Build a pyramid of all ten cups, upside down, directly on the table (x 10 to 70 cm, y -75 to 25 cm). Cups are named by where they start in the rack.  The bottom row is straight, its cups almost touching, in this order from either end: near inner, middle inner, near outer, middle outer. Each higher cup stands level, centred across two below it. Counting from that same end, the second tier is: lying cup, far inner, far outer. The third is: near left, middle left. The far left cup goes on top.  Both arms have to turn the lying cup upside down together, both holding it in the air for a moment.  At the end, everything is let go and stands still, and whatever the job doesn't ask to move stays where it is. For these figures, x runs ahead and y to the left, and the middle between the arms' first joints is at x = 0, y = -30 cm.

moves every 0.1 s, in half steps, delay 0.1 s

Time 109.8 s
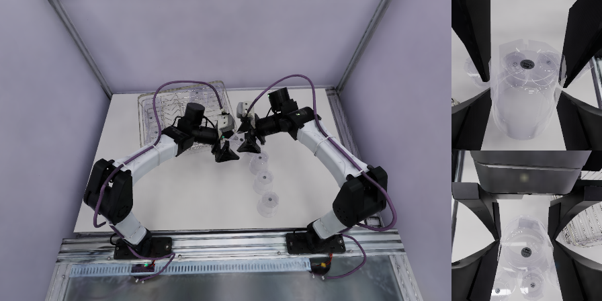C559 R506674366414551502502498600068 L509685366596528500502493400079

R491502501499500456490 L506488502501502450490
R493502502499500462490 L503488503501502454490
R496508501499500468490 L504494501501502463490
R498508499500500479490 L502498501502502473490
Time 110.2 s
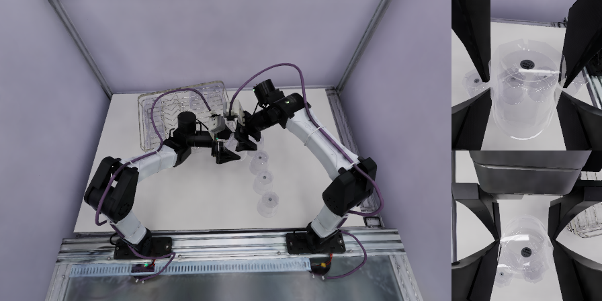C559 R504673366426567501502500600068 L510683366600507500500491400079

R498506499501498490490 L498498501503502484490
R496504501 L495498503503500490490
R496506501 L493500502502500494490
R496508499 L493502502
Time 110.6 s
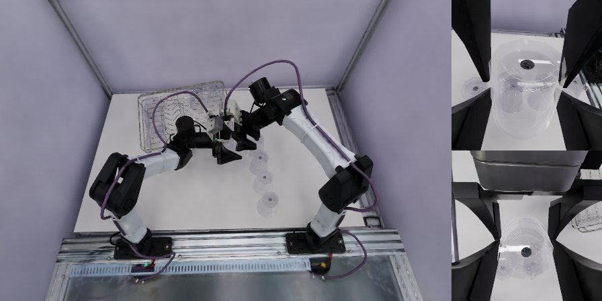C559 R505673366429570502502500600068 L511682366600502499499492400079

R496510501 L493504502
R496510501 L493504502
R496510501 L493504502
R498508499 L495502503
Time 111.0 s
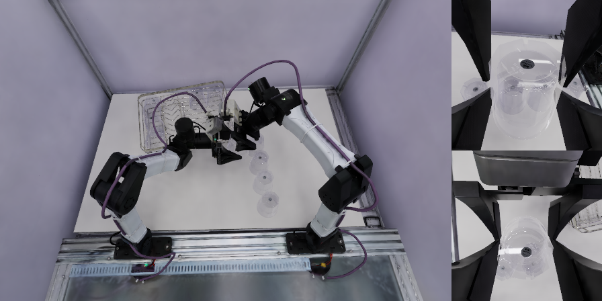C559 R504673366429570502502500600068 L510683366600500500500492400079

R501506498
R501504498
R503504497
R502504499
R501504496
R501504496
R501504496
R503504497
R503504497
R503504497
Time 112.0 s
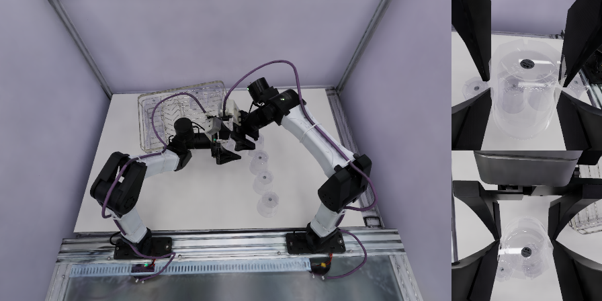C559 R504674366429570502502499600068 L510683367600500500500492400079

R503504497 L501500498500502500514
R503504497 L501500498500502500511
R503502497 L501498498500502500511
R498492506499506502490 L503500503
